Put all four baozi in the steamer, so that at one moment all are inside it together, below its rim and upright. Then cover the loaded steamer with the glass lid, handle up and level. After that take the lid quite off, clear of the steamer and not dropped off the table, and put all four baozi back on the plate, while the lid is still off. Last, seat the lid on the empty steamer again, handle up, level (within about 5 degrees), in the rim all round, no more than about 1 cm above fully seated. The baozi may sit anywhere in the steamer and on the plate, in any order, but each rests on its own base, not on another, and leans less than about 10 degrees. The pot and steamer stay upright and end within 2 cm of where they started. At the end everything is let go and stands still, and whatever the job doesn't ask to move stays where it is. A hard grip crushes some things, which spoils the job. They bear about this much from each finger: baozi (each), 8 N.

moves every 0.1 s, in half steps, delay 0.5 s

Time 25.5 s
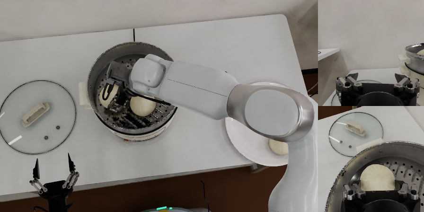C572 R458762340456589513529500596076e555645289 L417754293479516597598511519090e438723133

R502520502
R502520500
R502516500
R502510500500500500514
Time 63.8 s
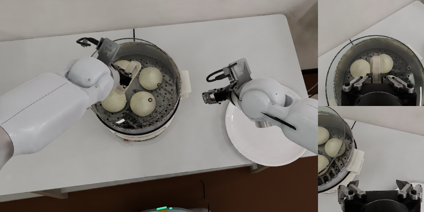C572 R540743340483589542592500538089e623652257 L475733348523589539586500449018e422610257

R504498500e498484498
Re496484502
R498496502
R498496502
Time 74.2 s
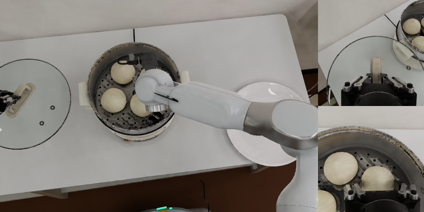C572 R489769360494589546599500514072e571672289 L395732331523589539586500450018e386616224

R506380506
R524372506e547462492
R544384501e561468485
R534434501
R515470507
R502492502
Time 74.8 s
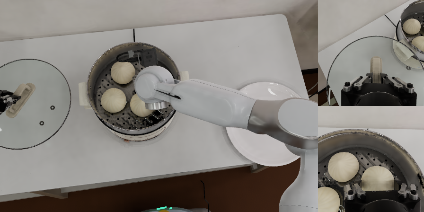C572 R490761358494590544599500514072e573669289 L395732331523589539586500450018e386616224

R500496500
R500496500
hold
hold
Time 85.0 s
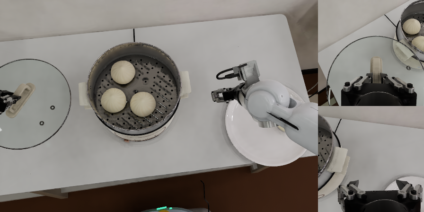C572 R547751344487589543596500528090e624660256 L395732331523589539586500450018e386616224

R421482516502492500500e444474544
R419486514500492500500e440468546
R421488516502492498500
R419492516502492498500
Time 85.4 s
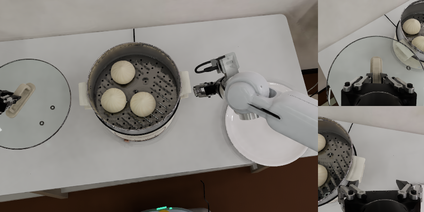C572 R533746346485589542594500533090e616655265 L395732331523589539586500450018e386616224

R419494514500490500500
R419496514500492500500
R419500512500492500500e431480533
R417502510500492500500e429478531
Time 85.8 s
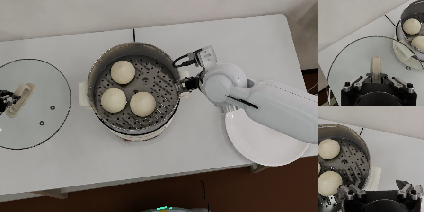C572 R519744349483589542593500537090e606652273 L395732331523589539586500450018e386616224

R423496514502492498500
R419496514502492500500
R419498512500492500500
R417504510500494500500e424492520
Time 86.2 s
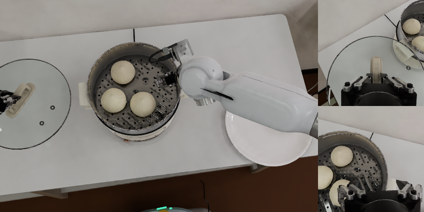C572 R504743352481589541591500541090e595650280 L395732331523589539586500450018e386616224

R417508510e422494518
R425508508500494498500
R449504506
R468518502
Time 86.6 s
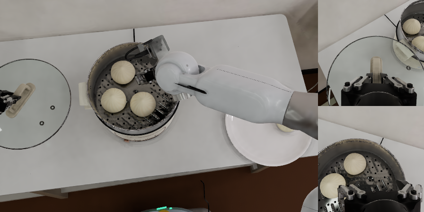C572 R490743356480589541589500545090e582648285 L395732331523589539586500450018e386616224

R476530500
R478534498
R484530499
R488522499e482500503
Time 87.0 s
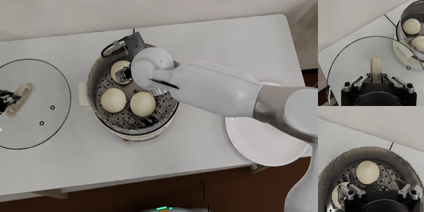C572 R476744358479589540588500547090e569649289 L395732331523589539586500450018e386616224

R490518499e484498501
R490512501
R490510503
R490514499
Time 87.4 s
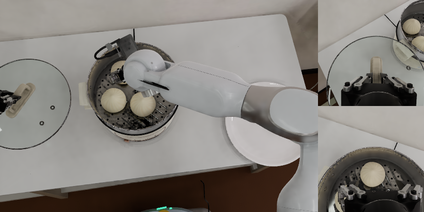C572 R472748358479589540588500548090e564651290 L395732331523589539586500450018e386616224

R490516499
R492510499
R496504498
hold
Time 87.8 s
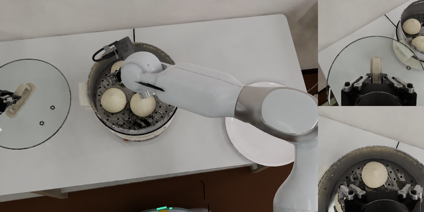C572 R470752359479589540588500548090e561652290 L395732331523589539586500450018e386616224

hold
R498508502
R496516506
R489542515
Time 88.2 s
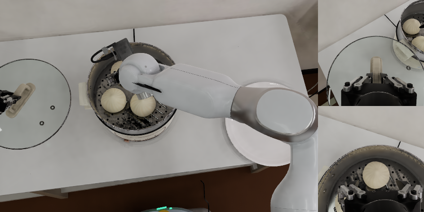C572 R469754359479589540588500548090e560653290 L395732331523589539586500450018e386616224

R484562523
R484574525
R487560519
R487546513
R492524505500500500484e490528499
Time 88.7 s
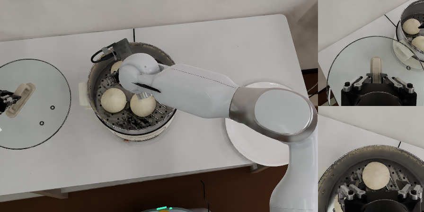C572 R469756360478589540588500548090e558655291 L395732331523589539586500450018e386616224

R496512500500500500484e500516500
R496502498500500502488
hold
hold
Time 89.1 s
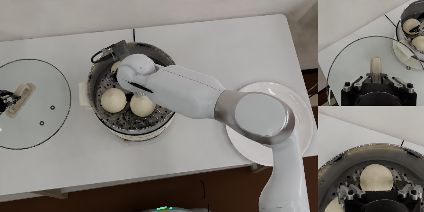C572 R466767365478589540588500548090e552663291 L395732331523589539586500450018e386616224

hold
hold
R500482498
R500462498
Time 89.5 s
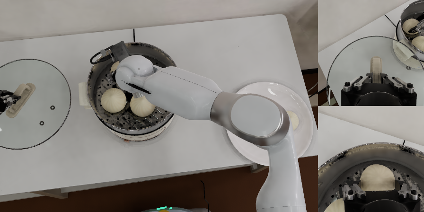C572 R465769366478589540588500548076e551665291 L395732331523589539586500450018e386616224

R502416502
R506380506
R523372508
R544382505
R536430505
R515466509
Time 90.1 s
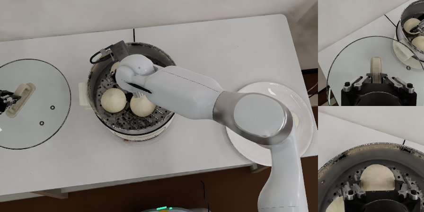C572 R466766364479589539588500548075e553663291 L395732331523589539586500450018e386616224

R500492502
R498496502
R500494502
R500494502
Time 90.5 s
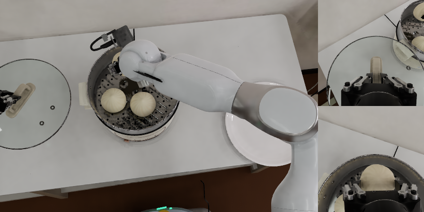C572 R471745364478589540588500548075e560652290 L395732331523589539586500450018e386616224

R500496502
hold
hold
hold
R512498499
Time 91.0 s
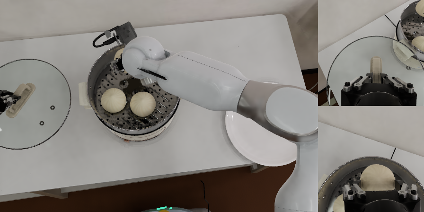C572 R472743364478589540588500548075e562650290 L395732331523589539586500450018e386616224

R524500496
R553500494500502500500
R571500493500504500500
R581500494500506500500e559474484
R581500494500508500500e558470482
R581498492500508498500
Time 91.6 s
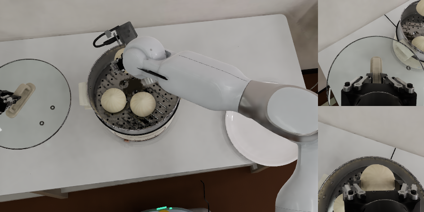C572 R473743364478589540588500548075e564649289 L395732331523589539586500450018e386616224

R579498490500508500500
R581498490500508500500
R583500490500508500500
R581498492500508500500
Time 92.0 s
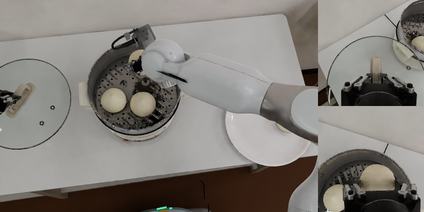C572 R485743362479589541589500546075e574646287 L395732331523589539586500450018e386616224

R581502492500508500500e550478474
R581504492500508500500e546478471
R579506490500508500500
R577510492500508500500
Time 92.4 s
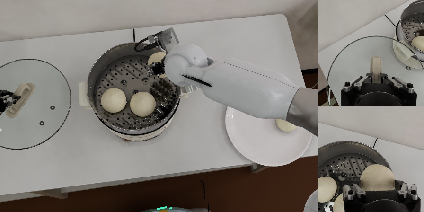C572 R500743360481589541591500541075e585643283 L395732331523589539586500450018e386616224

R577516490500508500500
R577518490500510500500
R575524488500510500500
R573528490500508500500
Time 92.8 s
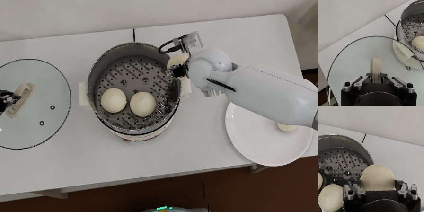C572 R515743358483589542593500537075e595641278 L395732331523589539586500450018e386616224

R571532487500508502500
R571540487498508502500e532506476
R569546485498508500500e528508478
R569542489500508498500
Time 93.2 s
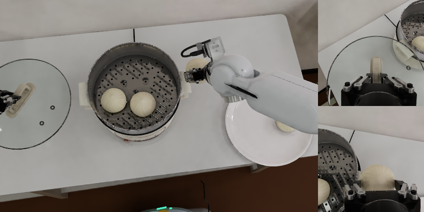C572 R529746356486589543595500531075e604641273 L395732331523589539586500450018e386616224

R563544487500508500500
R565550485498508500500
R563552485498508500500
R565550487498510500500
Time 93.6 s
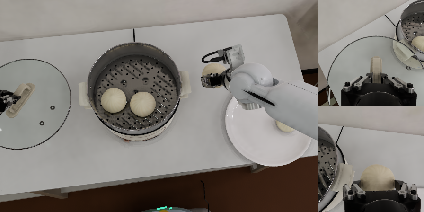C572 R542752354488589544596500526075e611643268 L395732331523589539586500450018e386616224

R567550487498510500500
R567550489498508500500
R567550489498508500500
R569550489500510500500
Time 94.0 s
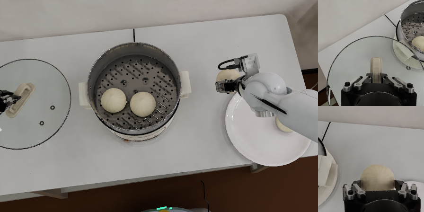C572 R554760353490589545598500522075e616646264 L395732331523589539586500450018e386616224

R567550487500508500500
R567552485498508500500
R569550487498508500500e520532479
R563546489498506500500e520530479
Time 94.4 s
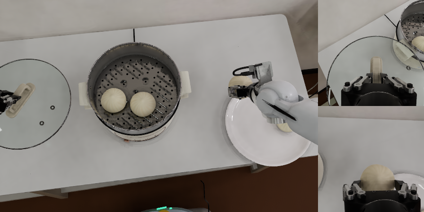C572 R566769351493589545599500516075e620650261 L395732331523589539586500450018e386616224

R543532489
R535526491
R531524494
R535526493
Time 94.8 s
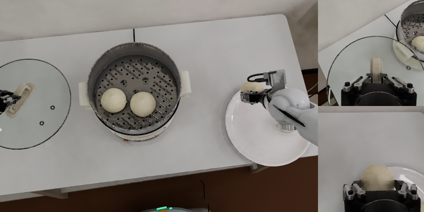C572 R578778349495589546599500511075e623653258 L395732331523589539586500450018e386616224

R531522492
R524518496
R520516496
R516514495
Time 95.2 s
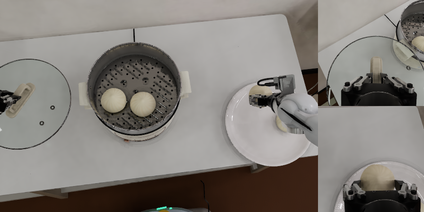C572 R586783348495589546600501510075e625657255 L395732331523589539586500450018e386616224

R516512495
R518512495
R518512495
R512510497
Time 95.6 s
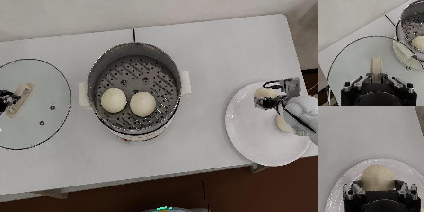C572 R590786347495589545600501509075e626658255 L395732331523589539586500450018e386616224

R506506496
R502504498
R502504498
R502504498
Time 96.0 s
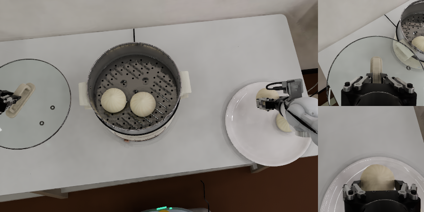C572 R593788347495589545600501509075e626659254 L395732331523589539586500450018e386616224

R502504498
hold
hold
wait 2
R500508500
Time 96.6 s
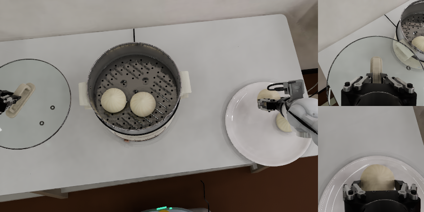C572 R594789347495589545600500509075e626659254 L395732331523589539586500450018e386616224

R500514500
R500542498
R500566500
R500568494
R498558494
R496532496500502500515
R496512498500502500515e500514498
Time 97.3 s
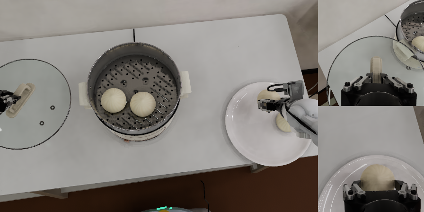C572 R594791347495589546600501509075e625660255 L395732331523589539586500450018e386616224

R496500500500500500511
hold
hold
hold
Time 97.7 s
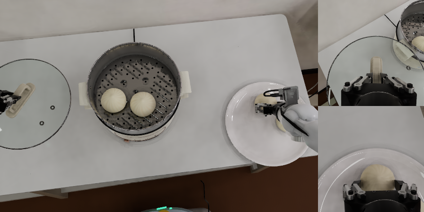C572 R595802347496589546600500509077e622666259 L395732331523589539586500450018e386616224

hold
R498494498
R500488500
R498446504
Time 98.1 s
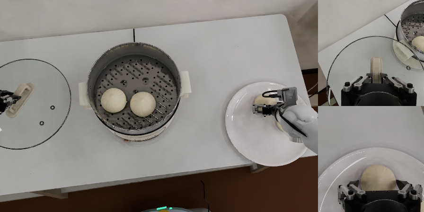C572 R594803347496589546600500509089e622667259 L395732331523589539586500450018e386616224

R498408504
R475384510502496500500
R457380509504492500500
R421392508504480502500e521476467
R406408503504472502500e511484481
R396420502504470502500
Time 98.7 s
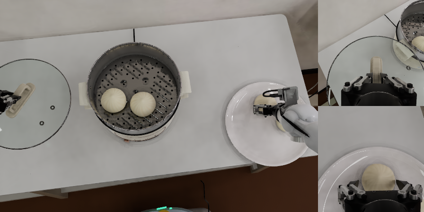C572 R594798345496590544600500509089e624664257 L395732331523589539586500450018e386616224

R394426498502468502500
R388424501502466502500
R390424502502464500500
R388424501504464500500
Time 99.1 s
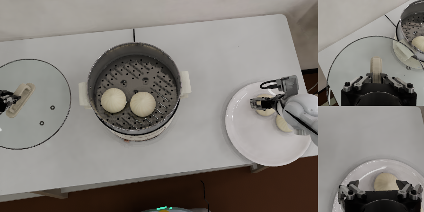C572 R584778345492590544598499519089e628657251 L395732331523589539586500450018e386616224

R388424499504466500500
R404440499502470500500
R418452502502476500500e461450533
R430462501502480500500e459446533
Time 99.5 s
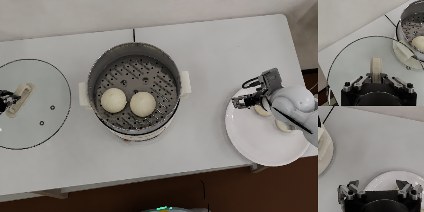C572 R563764343482590540592500540089e627652252 L395732331523589539586500450018e386616224

R432464501502478498500
R428468501502478500500
R428474501502480500500
R426478500502480498500e445456536
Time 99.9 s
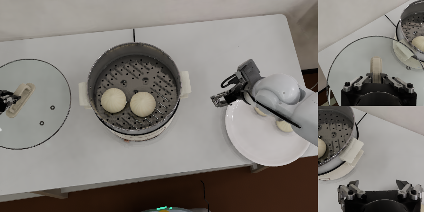C572 R544752342473589536581501559089e622647257 L395732331523589539586500450018e386616224

R424482500500478498500e435452537
R426482500502478498500
R426488502502480498500
R424494498500478500500e433470533
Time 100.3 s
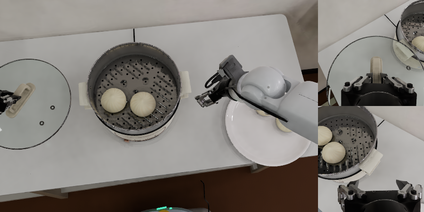C572 R530747341468589532572501570089e615640263 L395732331523589539586500450018e386616224

R422498496500478500500e427466533
R428498499502480496500
R424496498502480498500
R422498498502478498500
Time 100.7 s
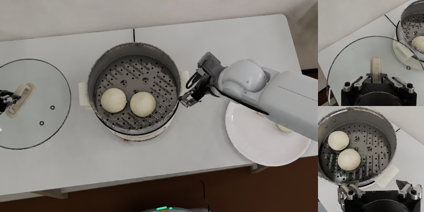C572 R515743341464589528561501579089e604633270 L395732331523589539586500450018e386616224

R422502496502478500500e420480524
R420500496500480500500e416478522
R428500497500480496500
R424500500502484498500
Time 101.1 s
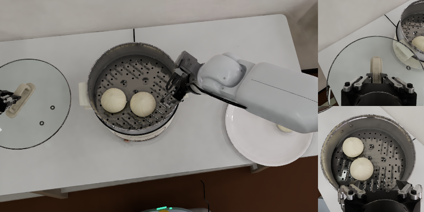C572 R501743340460589522549501587089e592629276 L395732331523589539586500450018e386616224

R422508496502488500500
R426512492500490500500
R450508494500494500500
R468520498
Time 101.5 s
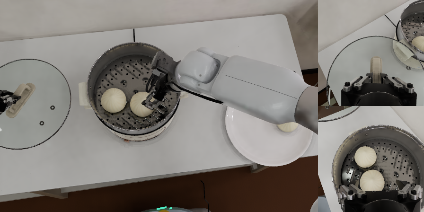C572 R486743338457589516536501593089e579627280 L395732331523589539586500450018e386616224

R480528500e473514508
R482532497e475516508
R486528499
R488522499
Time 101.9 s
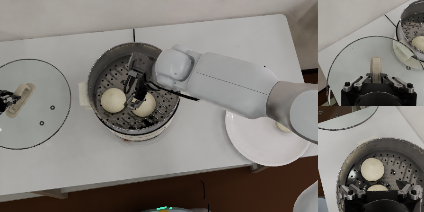C572 R472744338456589513529500596089e568629283 L395732331523589539586500450018e386616224

R490518501
R492516501
R492514501
R492514501
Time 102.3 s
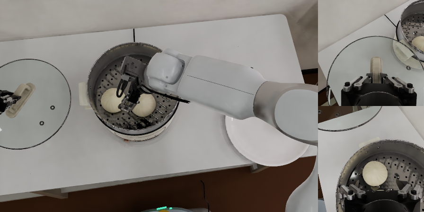C572 R468748337456589513529500596089e564631285 L395732331523589539586500450018e386616224

R492514501
R496510502
R498504500
hold
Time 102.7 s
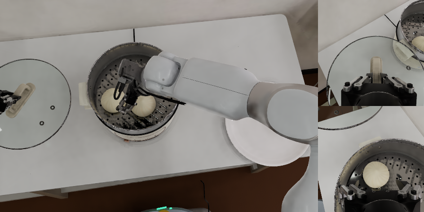C572 R466752337456589513529500596089e562634286 L395732331523589539586500450018e386616224

hold
R496508504
R494516504
R483540507
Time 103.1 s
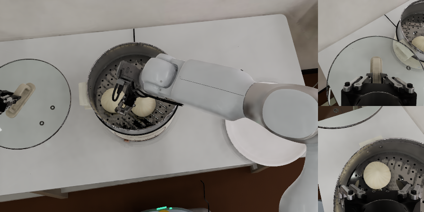C572 R465754337456589513529500596089e561635287 L395732331523589539586500450018e386616224

R473560510
R469572508e473574518
R474562504e483568513
R476546500
R486524501498500500485
